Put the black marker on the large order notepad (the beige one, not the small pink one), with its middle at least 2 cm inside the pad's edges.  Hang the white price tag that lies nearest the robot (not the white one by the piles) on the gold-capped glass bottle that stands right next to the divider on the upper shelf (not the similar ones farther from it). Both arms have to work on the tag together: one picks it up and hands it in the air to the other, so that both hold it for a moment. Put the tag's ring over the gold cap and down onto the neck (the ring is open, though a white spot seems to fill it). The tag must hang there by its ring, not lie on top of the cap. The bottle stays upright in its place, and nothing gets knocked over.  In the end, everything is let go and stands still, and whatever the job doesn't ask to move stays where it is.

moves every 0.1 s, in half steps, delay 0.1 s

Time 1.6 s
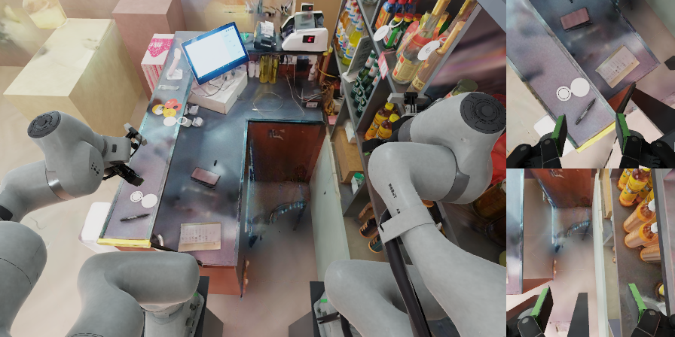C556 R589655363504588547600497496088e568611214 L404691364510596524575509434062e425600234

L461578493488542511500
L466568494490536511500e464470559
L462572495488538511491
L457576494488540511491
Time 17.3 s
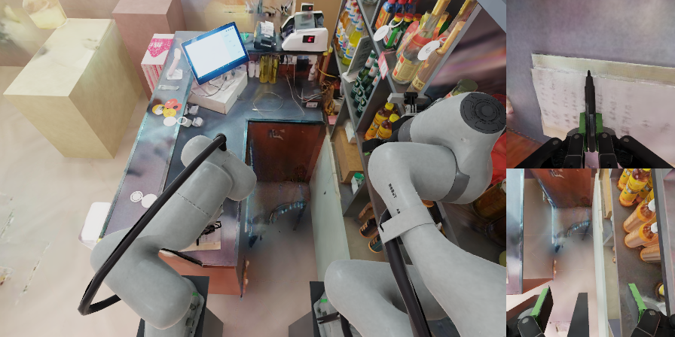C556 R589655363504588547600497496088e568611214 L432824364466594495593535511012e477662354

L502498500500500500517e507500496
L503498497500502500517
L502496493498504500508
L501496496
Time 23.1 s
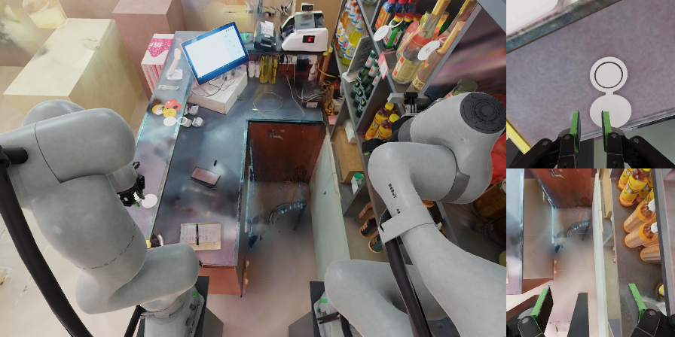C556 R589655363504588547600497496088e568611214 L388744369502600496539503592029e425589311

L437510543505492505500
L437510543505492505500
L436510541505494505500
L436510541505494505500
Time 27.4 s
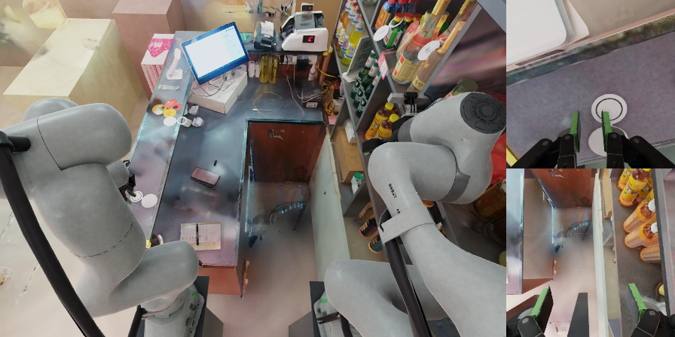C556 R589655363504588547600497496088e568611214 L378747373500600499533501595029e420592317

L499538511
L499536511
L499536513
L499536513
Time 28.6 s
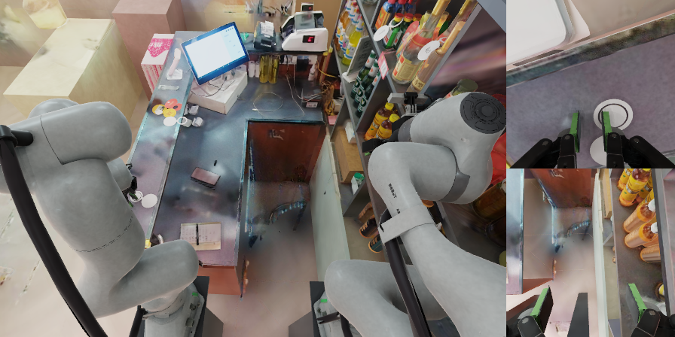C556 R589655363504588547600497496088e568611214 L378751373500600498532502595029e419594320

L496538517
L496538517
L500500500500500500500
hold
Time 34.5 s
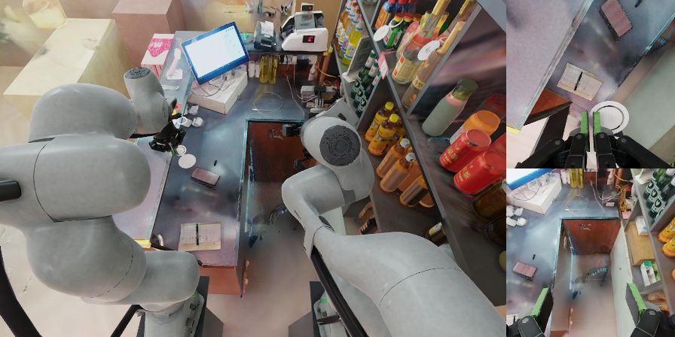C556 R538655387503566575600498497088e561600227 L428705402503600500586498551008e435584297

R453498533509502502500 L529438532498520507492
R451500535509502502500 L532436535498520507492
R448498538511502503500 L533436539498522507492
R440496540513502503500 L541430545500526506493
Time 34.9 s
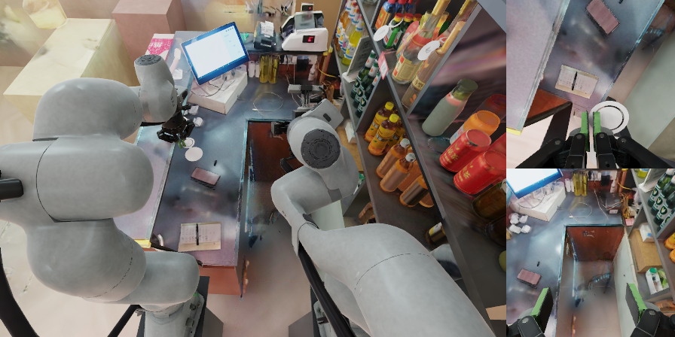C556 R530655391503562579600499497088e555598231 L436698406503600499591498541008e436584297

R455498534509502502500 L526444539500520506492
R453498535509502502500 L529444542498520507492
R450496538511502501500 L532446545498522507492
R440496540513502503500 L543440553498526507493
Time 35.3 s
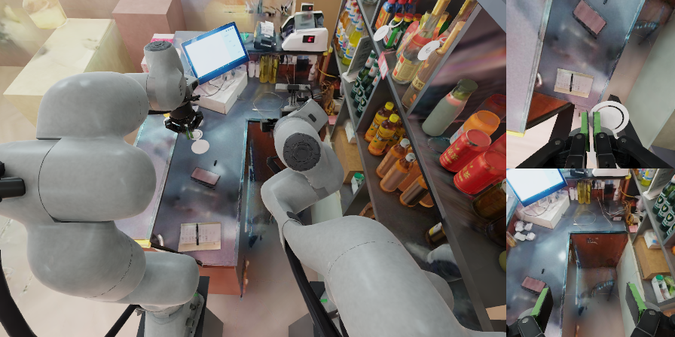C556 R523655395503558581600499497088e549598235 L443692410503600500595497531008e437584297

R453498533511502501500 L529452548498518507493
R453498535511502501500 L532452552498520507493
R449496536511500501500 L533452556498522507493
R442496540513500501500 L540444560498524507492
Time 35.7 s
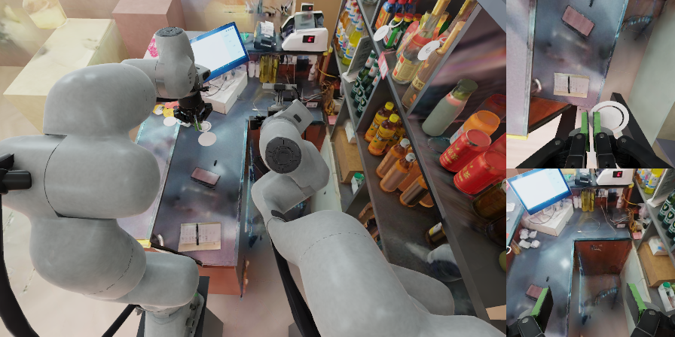C556 R515655399503553585600500497088e541599239 L453684415503600501598497518008e439584300

R455496532511500501500 L528454553498518507493
R453496535511502501496 L532452554496518507493
R451494535513502501500 L533450556496520509492
R442494538515500500500 L541444562498524509492
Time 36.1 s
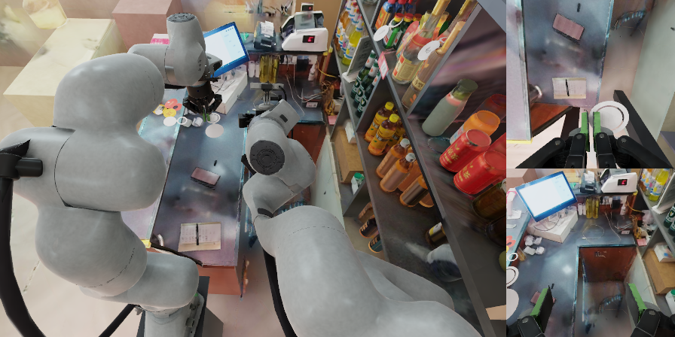C556 R507655403502549587600500497084e534600242 L461678420503600500600497507008e440585304

R457492532512502499500 L526454553498518509493
R458490531514502498500 L527452555498520509492
R457486534516504498500 L527450557498520509492
R449484536518504499500 L535442563498524509493
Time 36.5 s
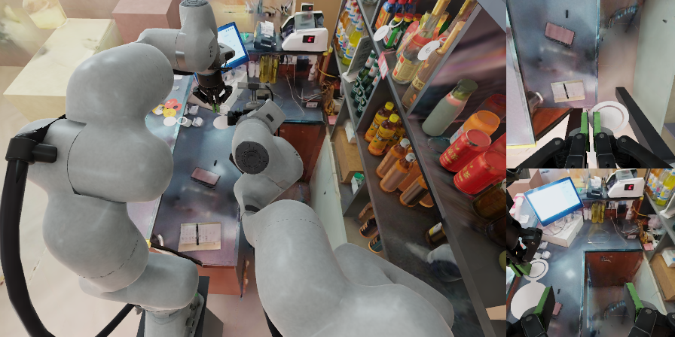C556 R499656406500547588600501499083e528602246 L469673424504600500600496497008e442587308

R464486528518504497500 L523452556501518510493
R470484526518506497500 L521454557501516510493
R477484522517506496500 L516458554501516510493
R477482522516506498500 L513458550499516511493
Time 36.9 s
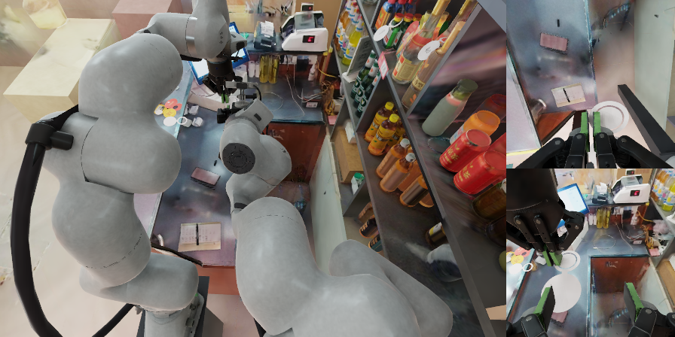C556 R491657410500543590600502500083e522606249 L477667429504600500599496486008e444589313

R479482522516506498500 L509460549499514511493
R485482520516506498500 L504464547501510510493
R494484516514506498500 L492472541501506510493
R497484513512506499500 L487476536501504510493
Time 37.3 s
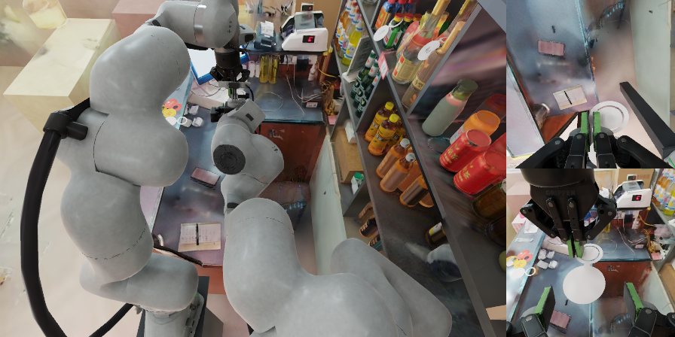C556 R487656412500540592600501499083e518609250 L483662433504600499597496478008e446591318

R497484513512504499500 L484478533501504510493
R497484511512504499500 L485476531501502510493
R497486513512504499500 L485476531501502510493
R497486513512506499500 L485476531501502510493
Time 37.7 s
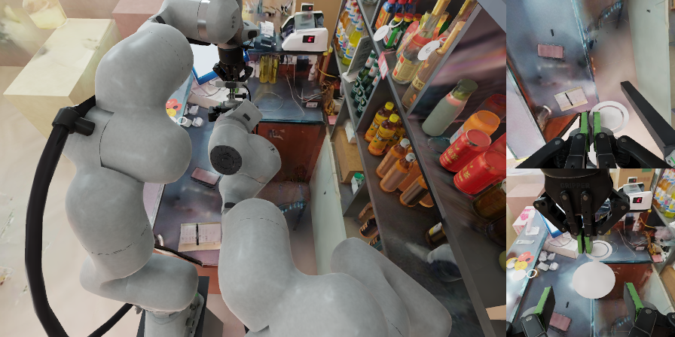C556 R485656413500539592600501500083e516610251 L485661434503600499597496475008e447593320

R497486513512506499500 L485476531501504510493
R499486513512506499500 L481480530501502510493
R503486512512506499500 L476484527501500510493
R506486509510506499500 L473486525500498508493
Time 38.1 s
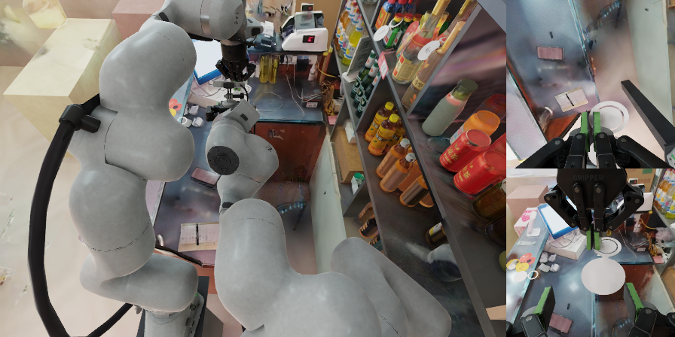C556 R484656414500538592600501499083e515611251 L487659436503600499596497472008e447594322

R508486508510504499500 L471488524500498508493
R508486508510504499500 L469488523502496508493
R508486508510504499500 L470488520502496510493
R508488506510504498500 L474488519502496508493
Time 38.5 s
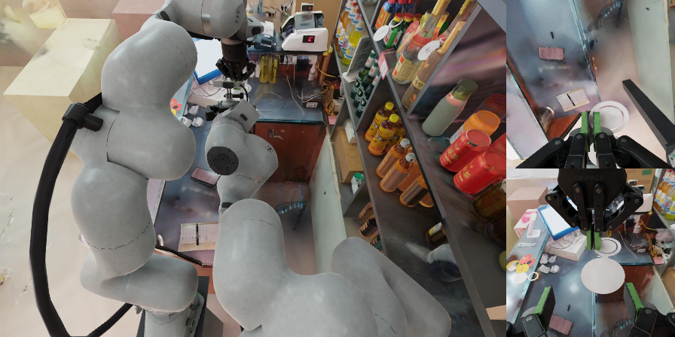C556 R484656414500537593600502499083e514613251 L486659437501600499596499472008e448594323

R505492503508504498500 L481488515
R502494501 L490492511
R500496500 L497496505
hold
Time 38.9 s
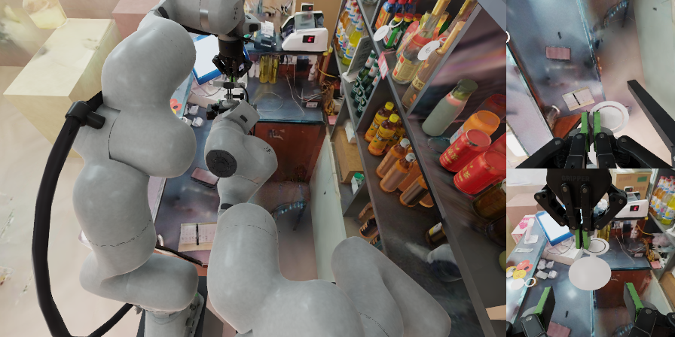C556 R485655415502534594600501497083e512615250 L483658439499600499596501472008e448595325

L503502497
L503500495
hold
hold
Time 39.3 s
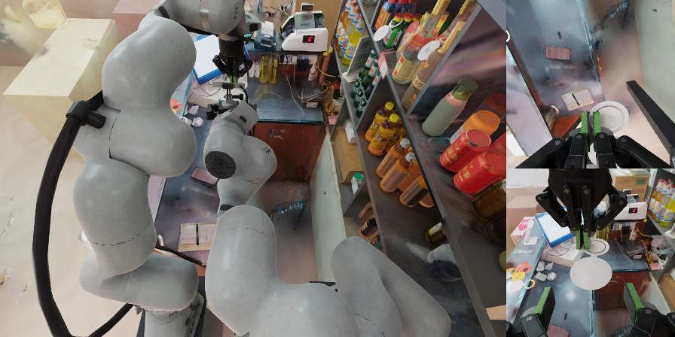C556 R485654415503533594600500497083e511617250 L484658439499600499596501473008e447595325

hold
hold
hold
hold
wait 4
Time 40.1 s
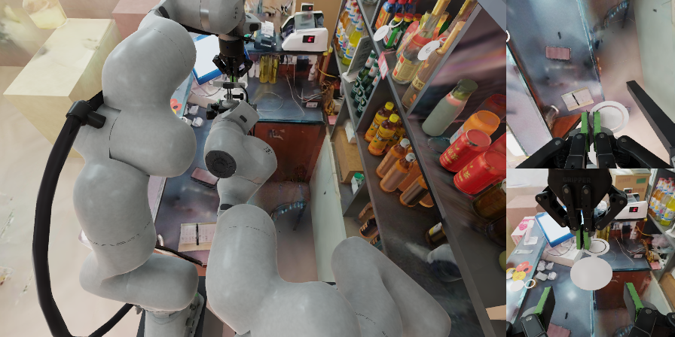C556 R485654415502533594600501497083e511616250 L484658439499600499596501473008e447595325

hold
hold
hold
hold
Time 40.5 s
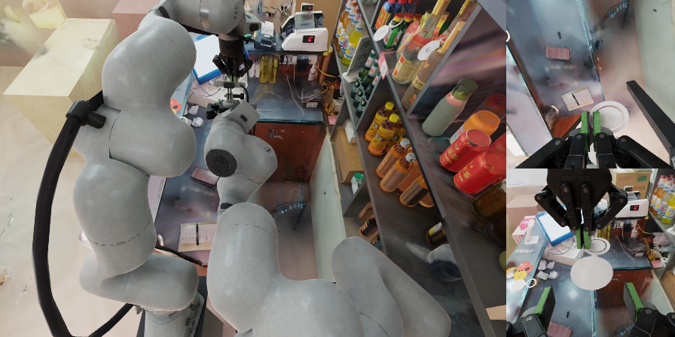C556 R485655415502534594600502497083e512615251 L484658439499600499596501473008e447595325

R499504513499496496500
R499508529500492498500
R499508529500494498500
R497514538500492500500
R493518539498492499500
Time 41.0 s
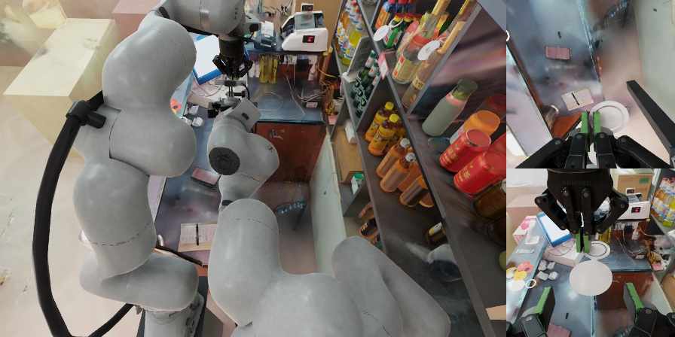C556 R486654418501533594600501499083e511614253 L484658439499600499596501473008e447595325

R491520537498490499500
R491520535498492499500
R489518530498492499495
R489516528498492499495
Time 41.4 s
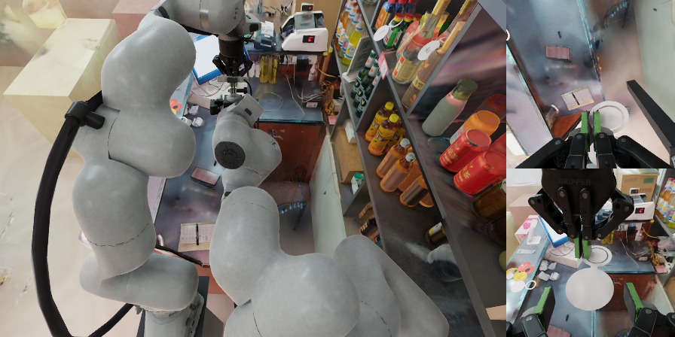C556 R486656422498534594600501502083e511613258 L484658438499600499596501473008e447595324

R488516524500492498495
R489516523500492498500
R491516521500494498500
R491516515
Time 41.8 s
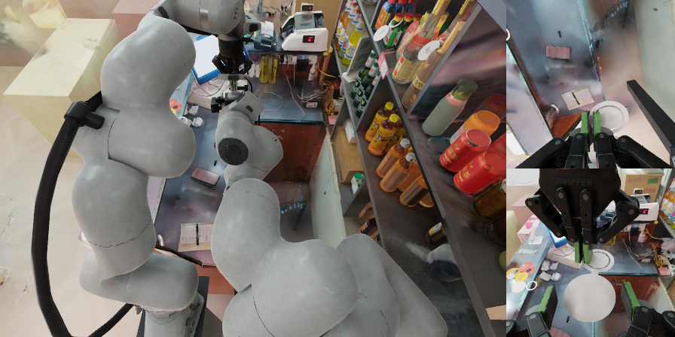C556 R485656425496533594600501504079e511612262 L483658438499600499596501473008e447595324

R490514511 L503502503
R489512505 L503502503
R489512505
R491512504498496499460
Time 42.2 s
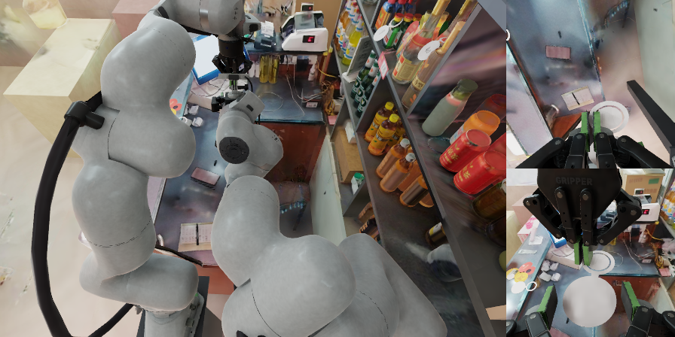C556 R485657426496533594600501504079e510612264 L483658438499600499596501473007e447595324

R493512504498496499460
R493510504498498500460
R495506503499498502460
R494506501499500502460 L505500497
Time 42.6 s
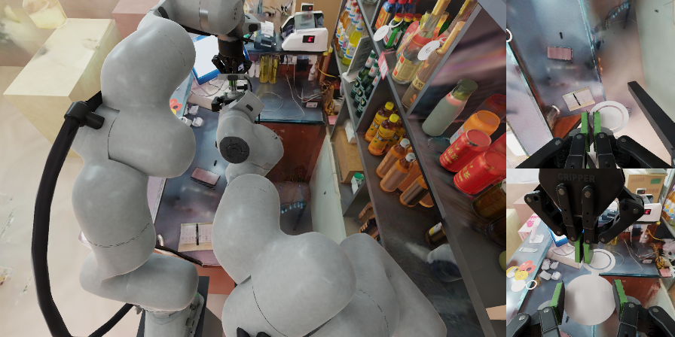C556 R485658426495534594600500506060e511611265 L483658439499600500596501474007e447595324

R496504501500500502460 L507500496
R496504501500500502460 L507498496
R496502501 L507498496
R498502500 L507498496
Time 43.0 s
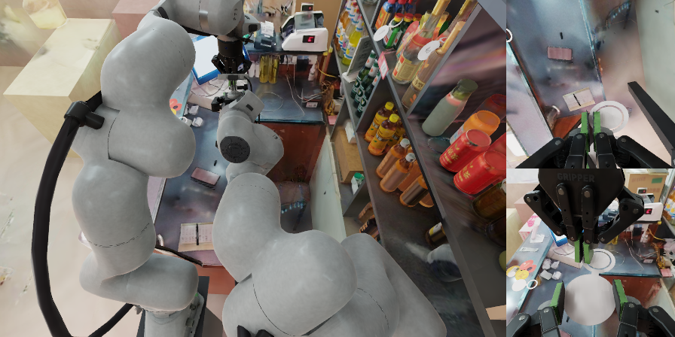C556 R485658426494534594600500506060e511611265 L482658439499600500596501474007e447595324

R498502499 L507498496
L507498496
L507498496
L507498496
L507498496
L507498496
L507498496
L507498496
L507498496
L507498496
L507498496498502499517
L507498496498502499517
L507498496498502499517
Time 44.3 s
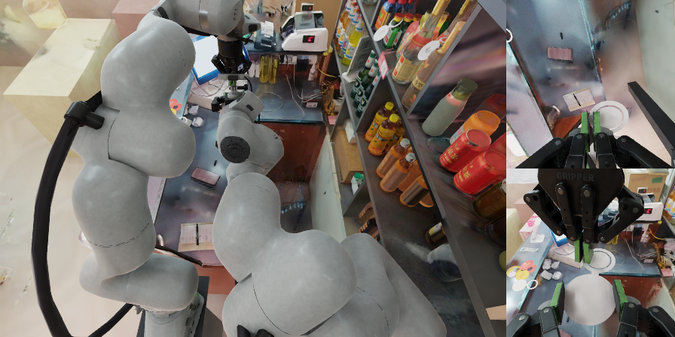C556 R484658426494534594600501506060e511611265 L483658439499600500596501474018e447595324

L505498497498500499506
R504496501
R504496501 L493498504
R504496501 L493496506
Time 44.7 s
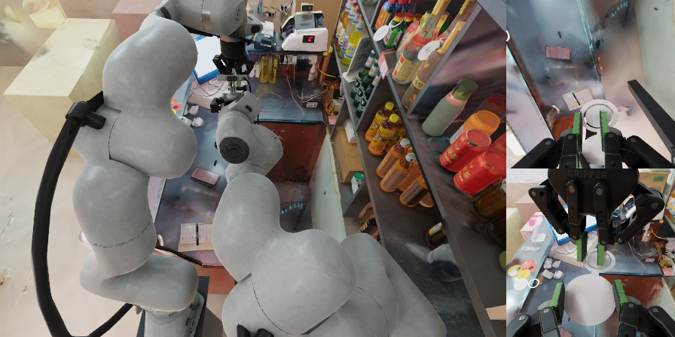C556 R484659426494534594600501506060e511611265 L484658438498600499596502473024e448595324

R504496501 L495496505
R504496499 L495498505
R504496499 L497500505
R502496500
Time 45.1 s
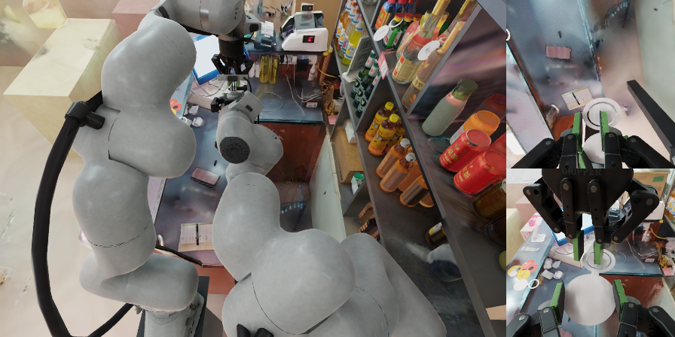C556 R484659426494534594600501506060e511611266 L483658438499600499596501474024e448595324

R502496500 L500478502
R502496500 L502454501
L480438501
L457432501
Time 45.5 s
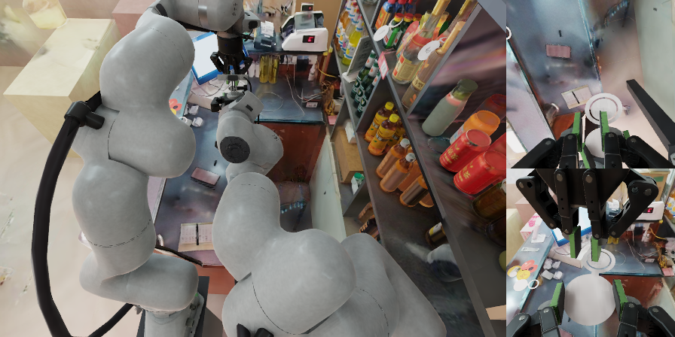C556 R484658426494534594600501506060e511611266 L482653438499600499597501474024e447595324

L447444501
R516492498500506498490 L427462498
R532484496500514498490 L416476493
R544478495500518498490 L410484488
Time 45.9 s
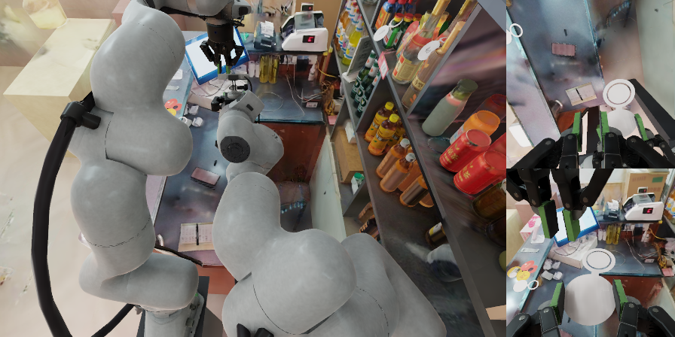C556 R485657427495534594600502505060e511611265 L473646439499600499597501475024e445595324

R564470492500528498490 L407488483
R578464488500534498490 L409490476
R587462486501538498490 L413494473
R593458482501542498490 L429496471
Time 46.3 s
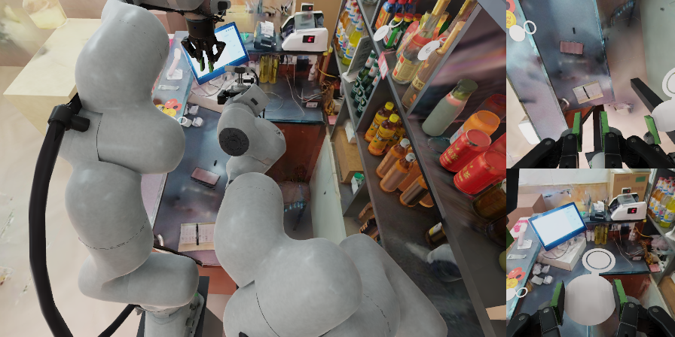C556 R495651427507535593600501492060e511611262 L459643439499600499597500475024e442593323

R594458482501542498490 L443498471
R594460482502542500490 L456500472
R594458482502542500490 L473504474
R593458484502544500490 L484506477
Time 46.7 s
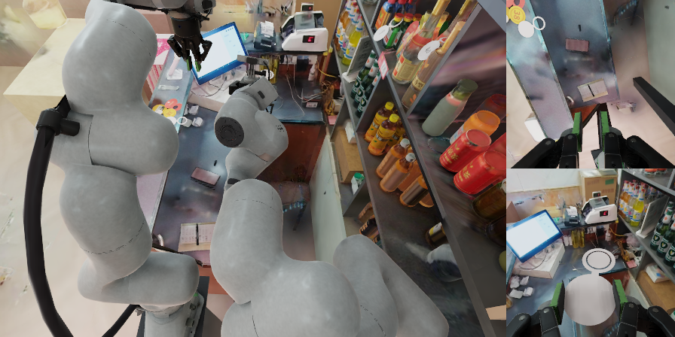C556 R506645426522535591597501476060e510614257 L452642438499600499597500475024e440592321

R593460484500542498490 L493506479
R591460485500542498490 L495506481
R592460487500542498490 L495504481
R593462491500542500490 L495504481
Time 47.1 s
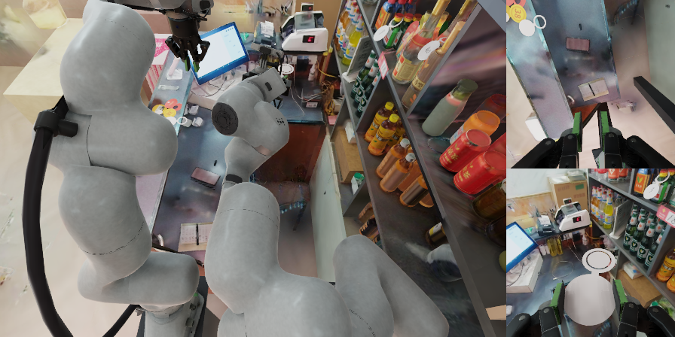C556 R520637424539534585591501458060e508618255 L451642438499600499597500475024e440592321

R593462493500542498490 L496504483
R596464494498542499490 L497506488
R594466495498542499490 L499508494
R593466493498542499490 L500510500
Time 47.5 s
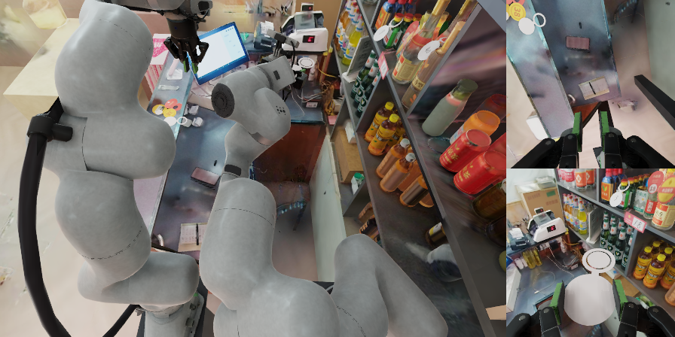C556 R533630423555534576581502441060e505621258 L451642435499600499596501474024e440591318

R593464493498542499490 L501508504
R591464491498542499490 L501504506
R593464491496542499490 L501500506
R593464491495542497490 L501498506
